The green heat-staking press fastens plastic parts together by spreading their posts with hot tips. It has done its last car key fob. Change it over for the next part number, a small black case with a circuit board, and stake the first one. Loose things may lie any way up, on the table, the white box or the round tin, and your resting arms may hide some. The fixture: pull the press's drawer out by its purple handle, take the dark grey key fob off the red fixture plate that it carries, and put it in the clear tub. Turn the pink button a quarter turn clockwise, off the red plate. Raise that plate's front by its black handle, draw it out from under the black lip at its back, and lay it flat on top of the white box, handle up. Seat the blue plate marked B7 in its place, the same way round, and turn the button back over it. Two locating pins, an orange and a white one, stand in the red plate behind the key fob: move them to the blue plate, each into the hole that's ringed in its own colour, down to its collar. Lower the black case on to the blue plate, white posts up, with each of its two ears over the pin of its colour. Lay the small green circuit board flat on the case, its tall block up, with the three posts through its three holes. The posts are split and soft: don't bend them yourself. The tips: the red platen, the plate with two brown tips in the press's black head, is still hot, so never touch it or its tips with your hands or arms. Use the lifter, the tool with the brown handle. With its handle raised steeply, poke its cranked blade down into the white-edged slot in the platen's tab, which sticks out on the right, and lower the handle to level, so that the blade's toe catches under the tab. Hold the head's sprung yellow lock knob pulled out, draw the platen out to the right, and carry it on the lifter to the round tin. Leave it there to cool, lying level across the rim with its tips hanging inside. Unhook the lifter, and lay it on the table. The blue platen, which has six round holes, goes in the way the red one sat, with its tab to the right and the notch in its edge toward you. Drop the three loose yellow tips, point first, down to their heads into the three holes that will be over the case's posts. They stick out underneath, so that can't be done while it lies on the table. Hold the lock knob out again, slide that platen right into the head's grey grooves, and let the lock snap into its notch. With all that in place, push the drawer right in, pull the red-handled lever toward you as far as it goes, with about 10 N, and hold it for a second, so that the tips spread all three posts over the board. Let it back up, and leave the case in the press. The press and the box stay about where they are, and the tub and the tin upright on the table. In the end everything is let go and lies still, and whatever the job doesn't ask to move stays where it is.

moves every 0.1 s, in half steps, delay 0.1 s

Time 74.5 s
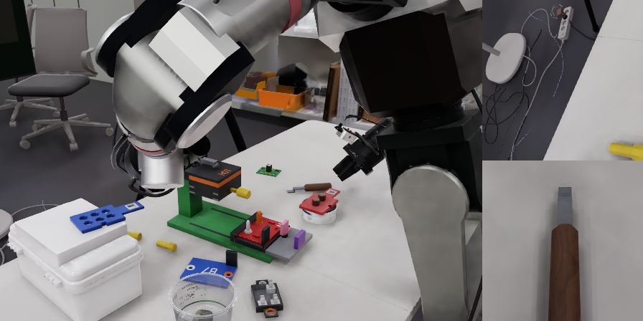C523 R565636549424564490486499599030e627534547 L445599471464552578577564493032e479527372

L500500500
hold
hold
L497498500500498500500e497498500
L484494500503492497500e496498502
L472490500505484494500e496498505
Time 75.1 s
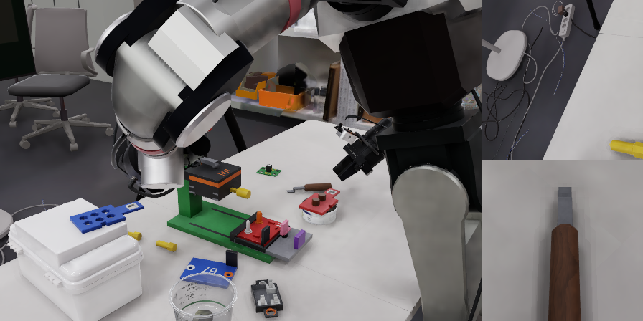C523 R565636549424564490486499599030e627534547 L444599471463552577578563495032e478526372

L453484498508474491500e494498508
L441480496510468488500e491498508
L431476493514462486500e491498511
L425474488517454483500e490498512
L421476483518450478500e489498514
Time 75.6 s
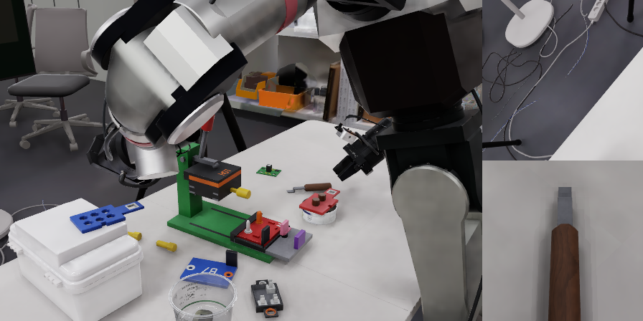C523 R565636549424564490486499599030e627534547 L428594468446550568582551528032e476526375

L422476479520446475500e487496516
L424478473521442474500e486496517
L431482468521440471500e485496519
L439486464522438469500e485496519
L450490463522438469500e485494519
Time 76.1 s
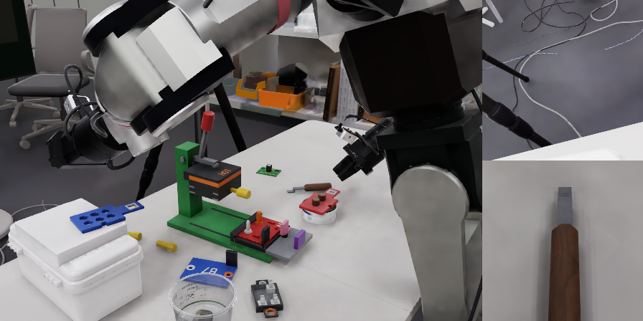C523 R565636549424564490486499599030e627534547 L410590460429557543562520576032e472525379

L465494461520438465500e485494519
L479498462520438462500e485492519
L494498467520440462500e485492519
L510500472519442461500e485492519
L522500479516444461500e487490520
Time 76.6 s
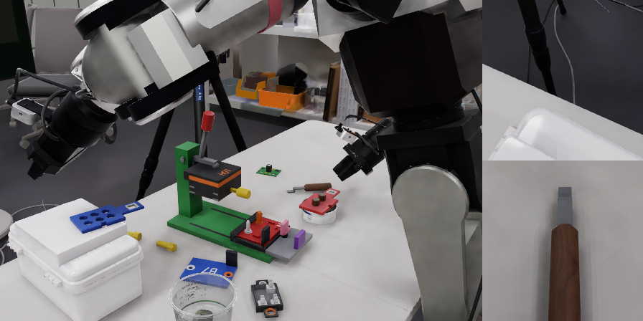C523 R565636549424564490486499599030e627534547 L406590450437576515511490599032e469523383

L534498486514448460500e487490520
L543494491511452460500e488490518
L549490496510456462500e489490517
L556486501507460462500e490490515
L559482504506466464500e490490515
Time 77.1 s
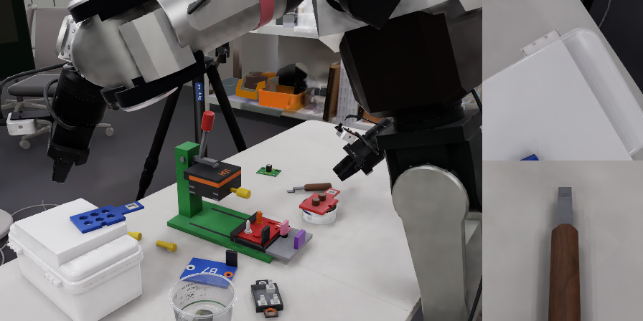C523 R565636549424564490486499599030e627534547 L419588447466594500462486591032e465520388

L558478508505472465500e492490514
L553476507502476468500e493490512
L547474509501480473500e493492512
L541476507500484477500e495494509
L533480506501488483500e495494506
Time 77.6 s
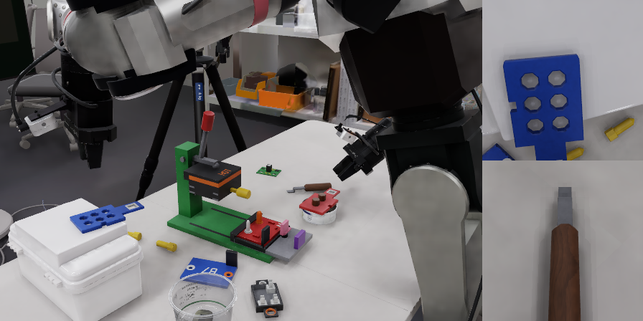C523 R565636549424564490486499599030e627534547 L433582449493600498441498581032e464518391

L525484504500492487500e497496503
L514490501499496492500e497498503
L506496502e499500502
hold
hold
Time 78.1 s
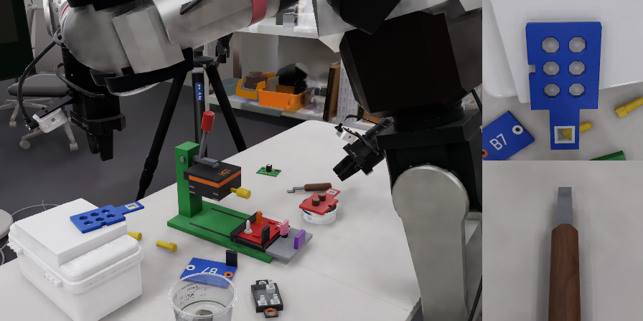C523 R565636549424564490486499599030e627534547 L436580450500600498438501579032e463518392

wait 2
L497510497500500500517
L492522494500500500517
L489528491500500500509
L492528491
L492528491
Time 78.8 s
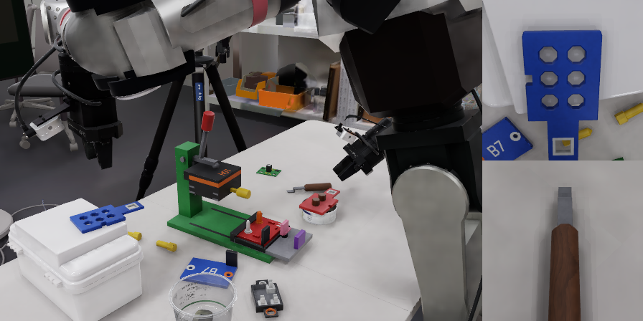C523 R565636549424564490486499599030e627534547 L434585449499600498438501578048e463519392

L495522493
L492520494500500500517e499498502
L491526492500500500517e499498502
L489526491498500499509
L491526492
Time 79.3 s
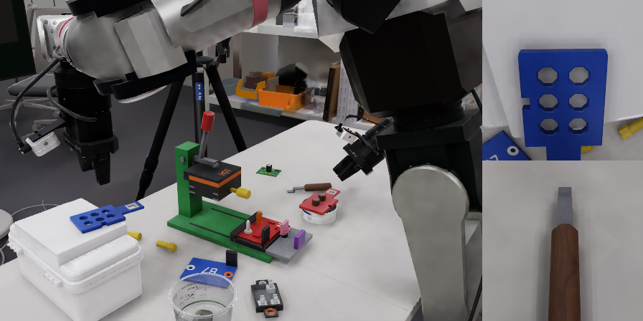C523 R565636549424564490486499599030e627534547 L432591447500600498438502578065e464520392

L489526494
L492520494
L495520493500500500516
L492526494500500500516
L492530491500500500509
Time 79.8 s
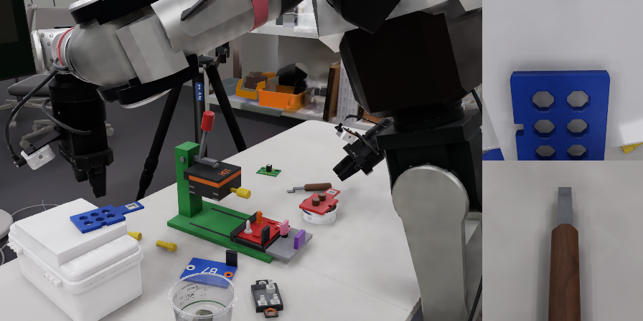C523 R565636549424564490486499599030e627534547 L430597446500600498438502578080e464522393

L492528491
L490528490
L493522492
L497522495
L498526496
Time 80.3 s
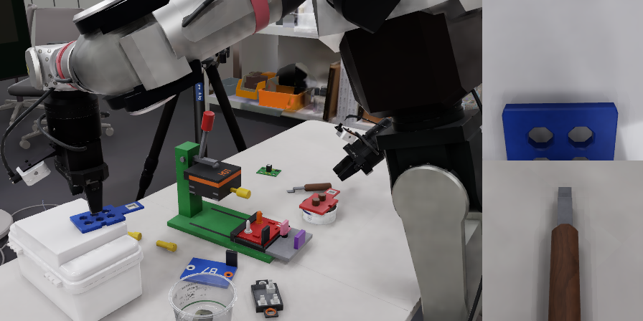C523 R565636549424564490486499599030e627534547 L428602444500600499438501578081e465525395

L498530496
L498532496
L498532496
L498526496
L499520494
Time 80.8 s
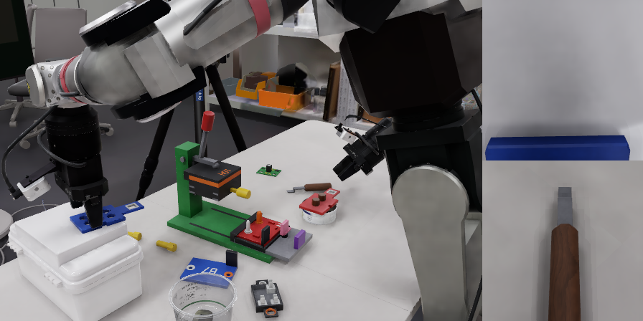C523 R565636549424564490486499599030e627534547 L427610444500600498438501578081e466527397

L500516497
L501510498498502499472
L501504498498502499472
L500500500500500500485
L501502498500500500489
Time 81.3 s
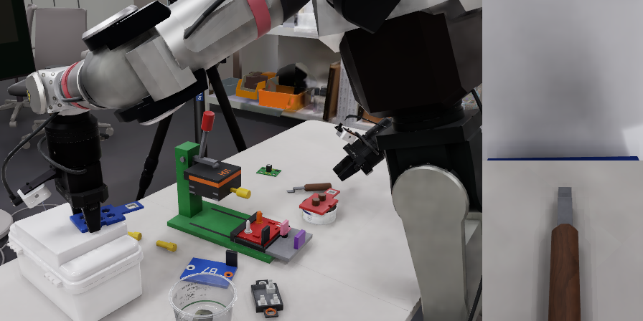C523 R565636549424564490486499599030e627534547 L427612443501600498438502579065e466528397

L501502498500500500489
L500502500500500500489
L500472500
L500442500
L521430494495488493490
L547432489488478486490
L558440488485476483490
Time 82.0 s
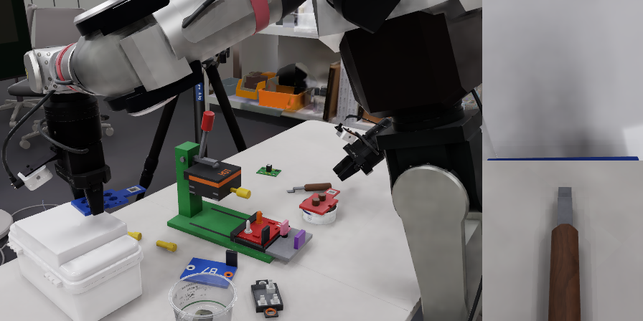C523 R565636549424564490486499599030e627534547 L433599442507600494432510572065e465524394

L560448489487474482490
L561454488485474480490
L561454485485474480490
L533472494493486489490
L507492498e494482498
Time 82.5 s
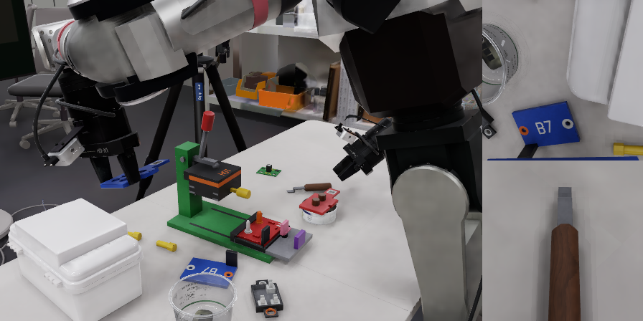C523 R565636549424564490486499599030e627534547 L447588439525596486421529554065e464520392

Le496484499
hold
hold
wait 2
L505502504500498500490e499502504
L520512516498496499490e500510510
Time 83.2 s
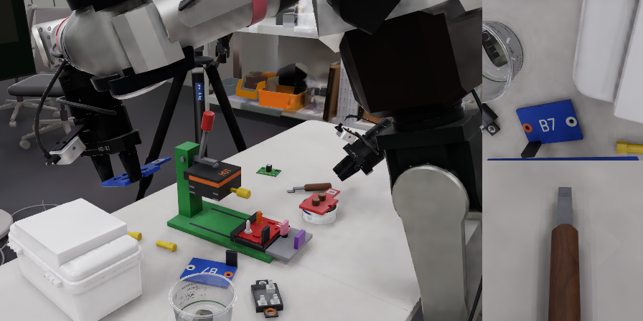C523 R565636549424564490486499599030e627534547 L447588439525596486420529553065e463519393

L541524533497494497490e502520520
L562532547497494495490e503528528
L580536557498494493490e504532534
L596538562498492493490e507536539
L609536565495492493490e510540544
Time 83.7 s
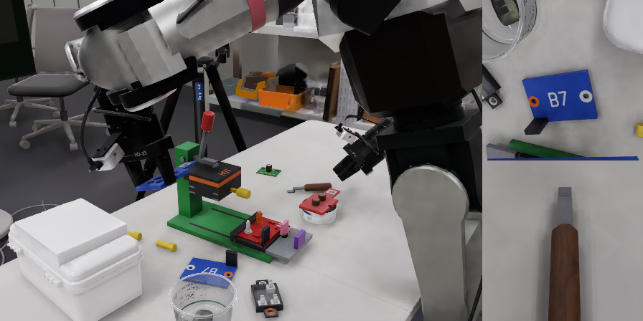C523 R565636549424564490486499599030e627534547 L465596451530594485418534545065e465526400

L619532565495492493490e514540550
L626526563496492492490e515538551
L628518554496494492490e518536551
L627510546495494493490e520534549
L619504537497494495490e520528545
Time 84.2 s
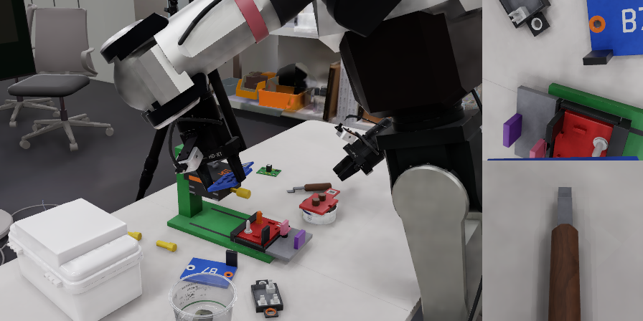C523 R565636549424564490486499599030e627534547 L498602466538591483416541536066e469535412

L605500528497496495490e519522541
L587498519497498495490e516518534
L564498513e513514526
L538498507500500497490e507508513
L515500504e503502505
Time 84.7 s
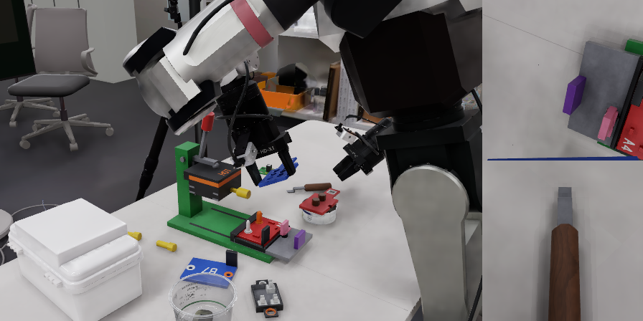C523 R565636549424564490486499599030e627534547 L518602471541589482417545533066e473540420

hold
hold
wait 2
R497500503e499500502
R493502515505502497500e496498505
R488504531511506493500e495496506
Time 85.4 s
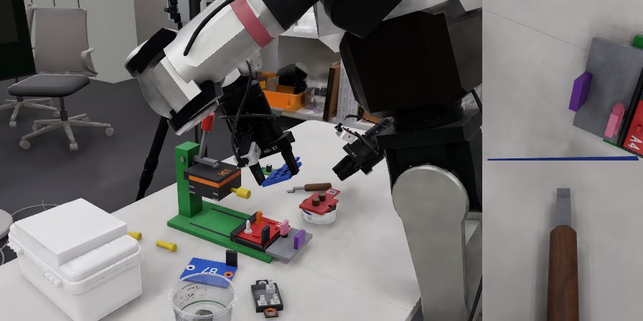C523 R564636550424565491486498599030e627533547 L518602471542589482417546532066e473540420

R483504540512508492500e494494508
R480504548514510488500e491492511
R480502551515510484500e492490514
R481502546511508480500e492490514
R482500535506504479500e489488514
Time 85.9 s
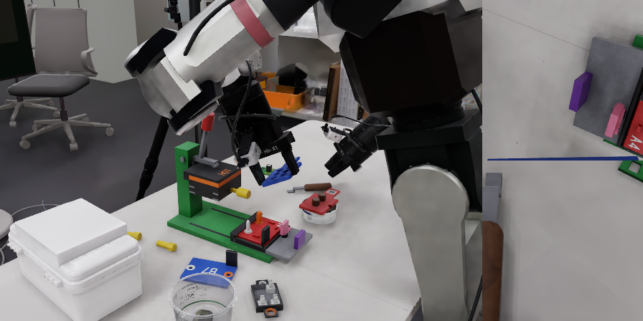C523 R560638562434575505494487599030e625531550 L518602471542589482417546533066e473540420

R484498520503502477500e487488516
R485494503496498473500e487486516
R484488482488492477500e485484519
R484480466485484480500e485484519
R484474446479480481500e487486516
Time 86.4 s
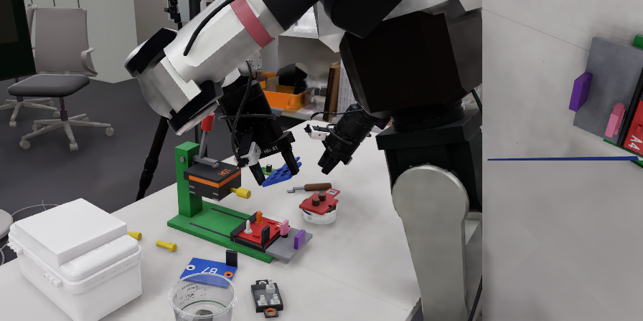C523 R556637559452588497485495599030e622528554 L518602471542589482417546533066e473540420

R482464437474476484500e489486514
R482454429473474489500e489486514
R483448425474472494500e491486511
R486446427473472499500e492488509
R489446437474474500500e492488509
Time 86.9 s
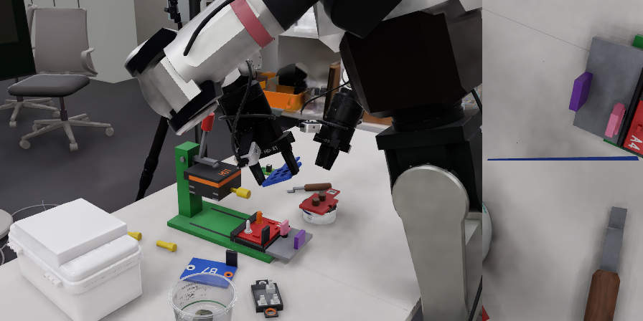C523 R553625540465587464462522590030e619525557 L518602471542589482417546533066e473540420

R493452448480478502500e494490508
R494462462486484502500e496492505
R499478479492490501500e497496503
R499490494e499496502
hold
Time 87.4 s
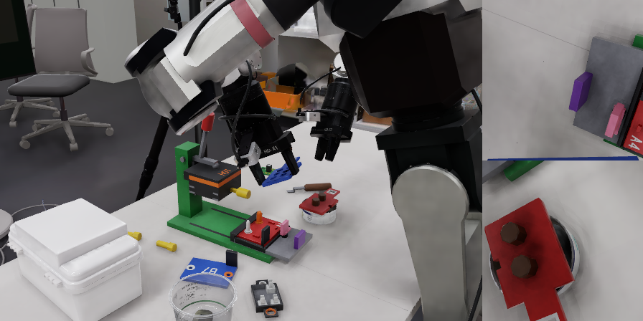C523 R551617531469581450451531581030e618524558 L518602471542589482417546533066e473540420

hold
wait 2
R487496487494496501500e489508501
R452484451482484503500e459530503
R413464410468468511500e420552500
R393436381458454517500e389556498
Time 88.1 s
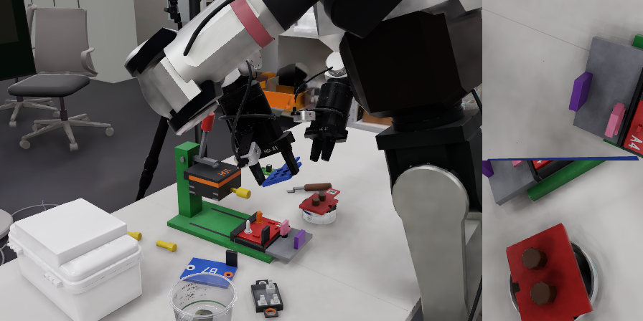C523 R542613521474573436440539569030e609528558 L518602471542589482417546533066e473540420

R399416377457448519500e374544494
R422414396463452517500e385526490
R456442436478468511500e424512493
R483478476492486504500e470504496
R498498496
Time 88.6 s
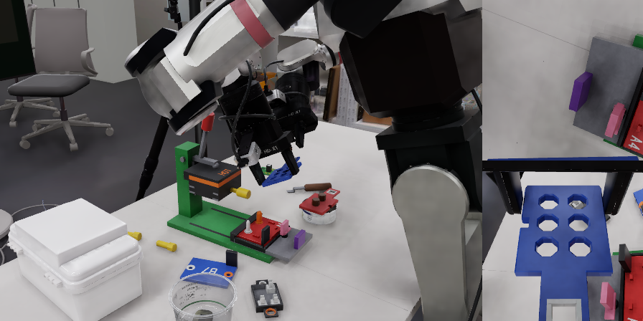C523 R526597499493550414417545533030e588536557 L518602471542589482417546533066e473540420

hold
hold
hold
R498504493500502500517
R498508486500502500517
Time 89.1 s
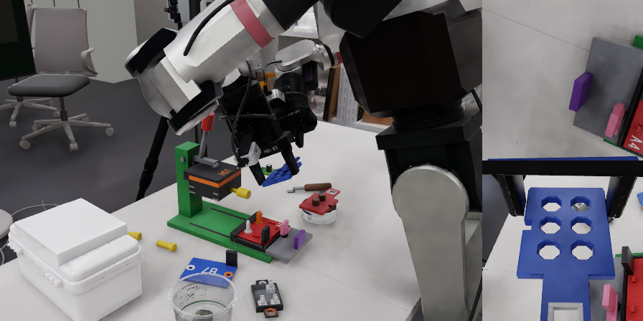C523 R526597499493550414417545533038e587536556 L518602471542589482417546533066e473540420

R500510484500500500509
R498510486
R499510489
R500508490
R500508490
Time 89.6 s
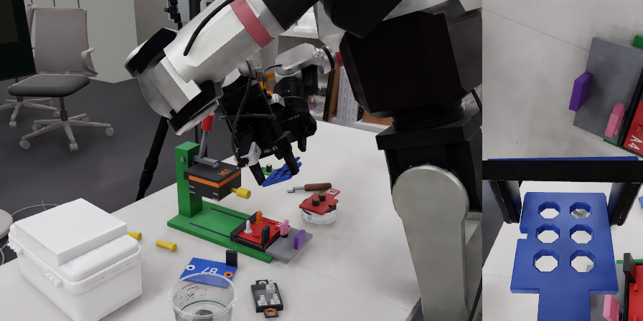C523 R526599495493550414417545533046e586538555 L518602471542589482417546533066e473540420

R499506489
R500506490
R499506492
R501506493
R499504494
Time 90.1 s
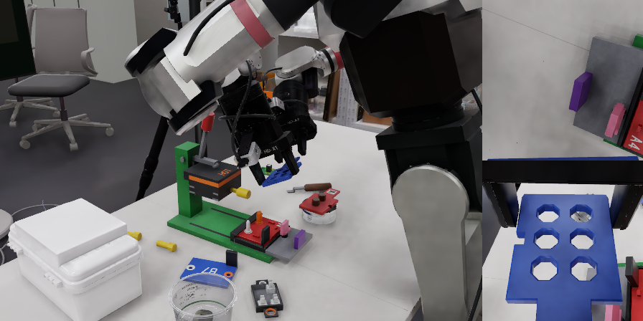C523 R525600493493550414417545533046e586538554 L518602471542589482417546533066e473540420

R499504494
R499504494
R501504493
R501506493
R501504496
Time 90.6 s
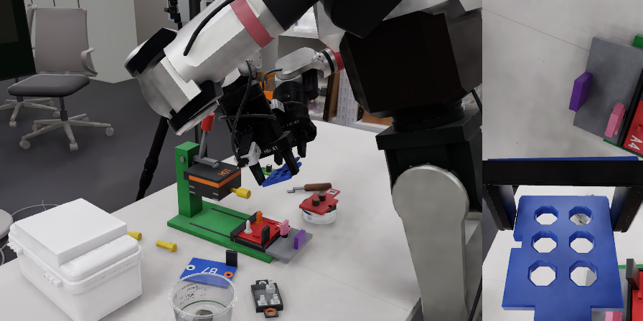C523 R525601492493550414417545533046e586539554 L518602471542589482417546533066e473540420

R500504497
R500504497
R499506494
R499506494
R499504494
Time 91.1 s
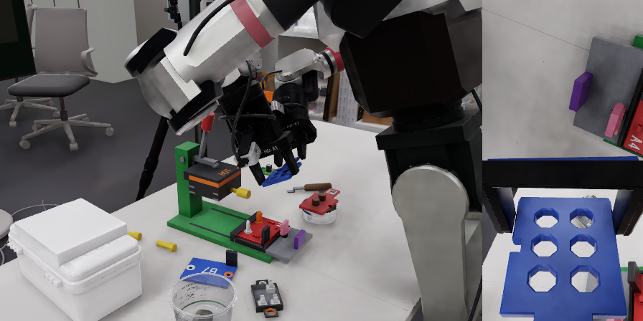C523 R525601490493550414417545533046e585540553 L518602471542589482417546533066e473540420

R501504496
R503504497500502500472
R501502498500500500472
R500502500500500500484
R500500500500500500490
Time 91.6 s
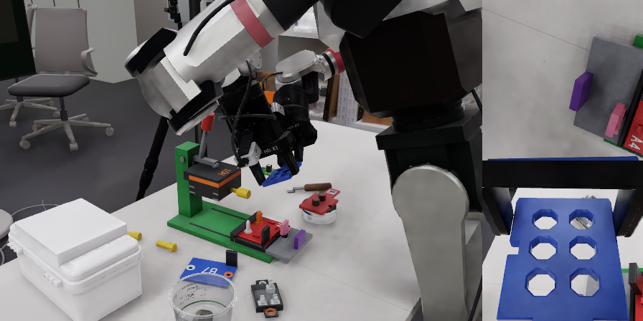C523 R525602490492550414417545533030e585540553 L518602471542589482417546532066e473540420

R500500500500500500489
R500500500500500500489
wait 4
L500498500500500500514
L500498500500500500512
L500500500500500500508
hold
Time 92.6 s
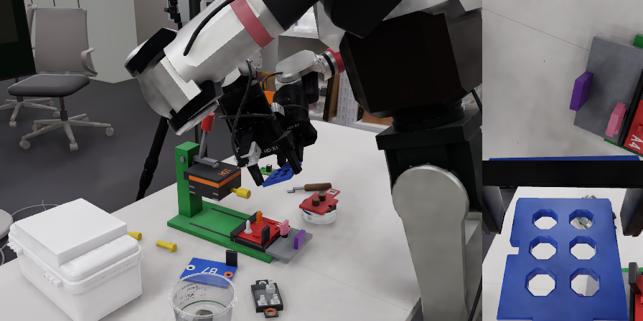C523 R525602490492550414417545533030e585540553 L518602471542589482417546533076e473540421

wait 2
L493488502
L489474504
L476450511
L466432514
L476456511e475464508
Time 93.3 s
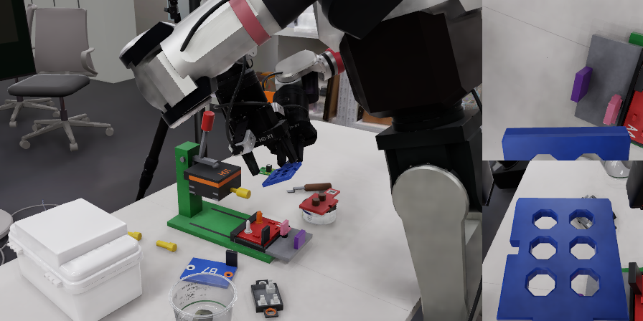C523 R525602490492550414417545533030e585540553 L514592473542589481417546532076e470537421

L495488503e486478504
hold
hold
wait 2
R498500509500500503490e502498501
R498502532504498511490e506494505
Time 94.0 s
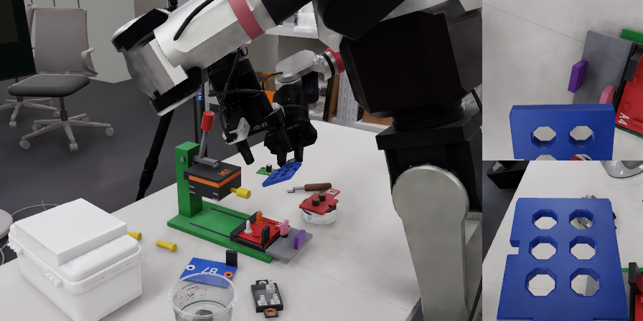C523 R525602490492550414417544533030e586539554 L513591474542589482417546533076e468533422

R495504563508496519490e511486512
R495502589510494526490e513480516
R494498603513494531490e516476518
R495492609515494533490e516474518
R500488602513492531490e515476517
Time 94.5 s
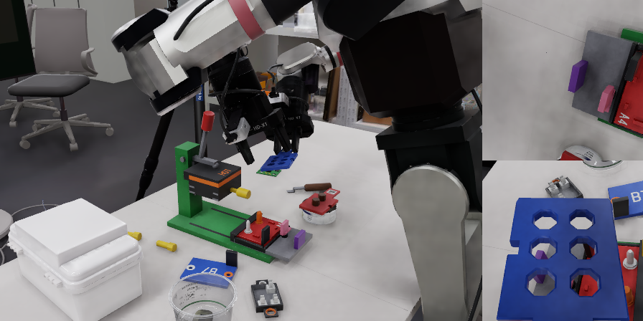C523 R524601512484555418406518530030e589535557 L513591474542589482417546533076e468533422

R503486592513494528490e514478514
R502488574511496522490e511482512
R503492544506498512490e505488507
R500496516e500496503
R498498506
